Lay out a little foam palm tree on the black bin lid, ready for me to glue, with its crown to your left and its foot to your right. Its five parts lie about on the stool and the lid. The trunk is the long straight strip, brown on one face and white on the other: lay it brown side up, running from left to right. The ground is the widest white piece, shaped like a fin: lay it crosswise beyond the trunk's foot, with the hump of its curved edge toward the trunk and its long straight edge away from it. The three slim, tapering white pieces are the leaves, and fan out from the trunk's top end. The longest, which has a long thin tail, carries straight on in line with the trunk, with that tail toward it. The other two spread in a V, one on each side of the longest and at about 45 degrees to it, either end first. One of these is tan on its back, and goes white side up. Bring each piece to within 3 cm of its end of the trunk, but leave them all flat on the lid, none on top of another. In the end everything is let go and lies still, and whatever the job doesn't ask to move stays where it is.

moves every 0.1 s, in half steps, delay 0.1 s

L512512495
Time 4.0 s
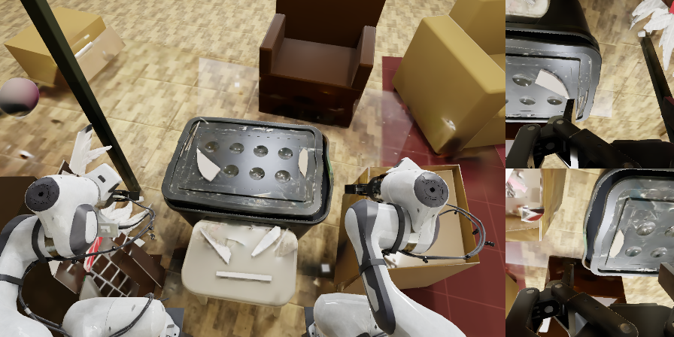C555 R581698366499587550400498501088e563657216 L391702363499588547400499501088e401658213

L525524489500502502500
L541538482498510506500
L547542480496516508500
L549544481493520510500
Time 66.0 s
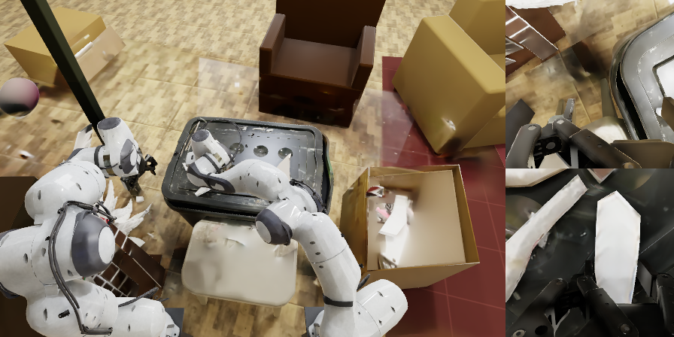C555 R446793429501600501567500426053e522692342 L387748402500600500557500582087e402632294

R500496498 L489494489
L492496494
hold
hold
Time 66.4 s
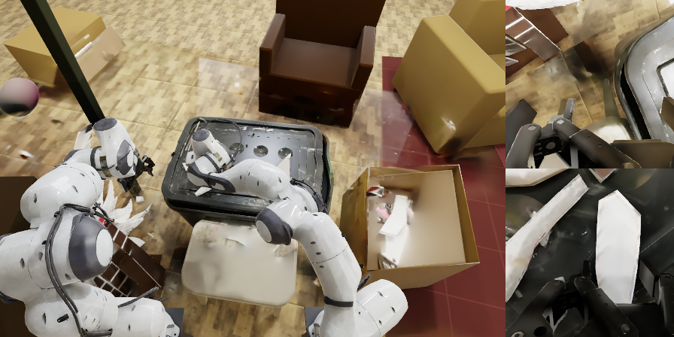C555 R446792429500600501567500426055e522691342 L385747400501600500557500582087e401631293

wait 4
R500476500
R500452500
R510426495498500498533
R519418489498500498533
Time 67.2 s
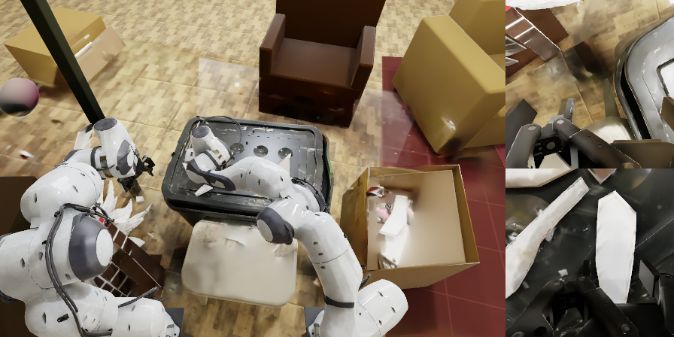C555 R446783429500600500567500426057e524685341 L385747400500600500557500582087e401631293

R527420483500500500531
R533424478500500500521
R540430472500500500512
R542434472
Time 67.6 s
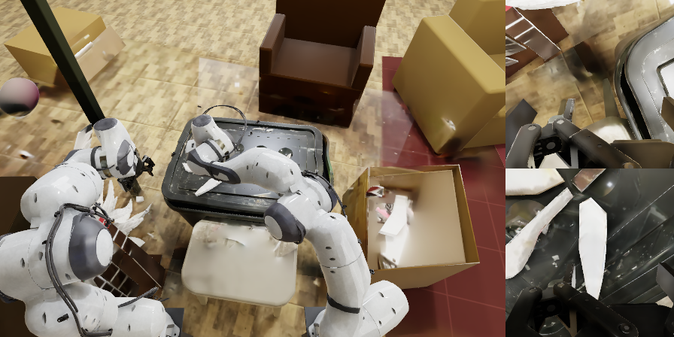C555 R453766425501600500567500426088e529670336 L385747400500600500557500582087e401631293

R548436470
R550436471
R550438471
R550438469
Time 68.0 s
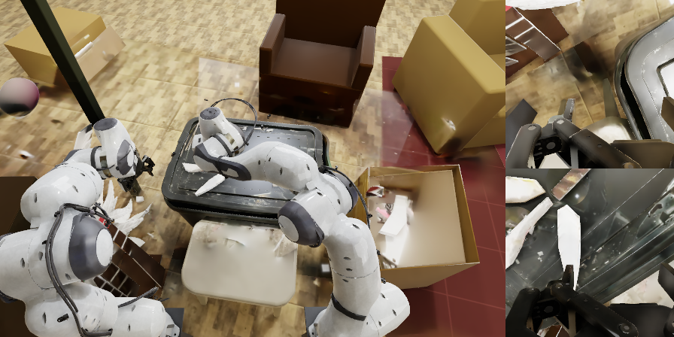C555 R461754420501600500567500426088e536657330 L385747400500600500557500582087e401631293

R550438467
R550436469
R529464482
R508492494
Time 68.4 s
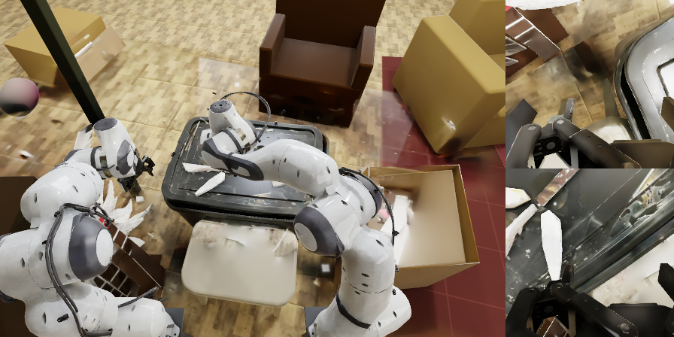C555 R472739413500600501567500426088e543647321 L385747400500600500557500582087e401631293

R494512502
R496504504
R500496504
hold
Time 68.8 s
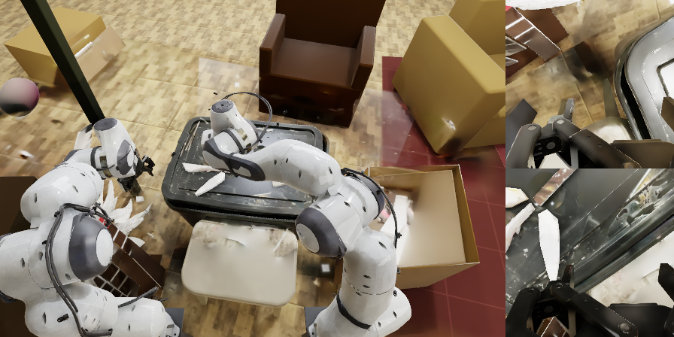C555 R471741413500600500567500426088e544646321 L385747400500600500557500582087e401631293

hold
hold
hold
hold
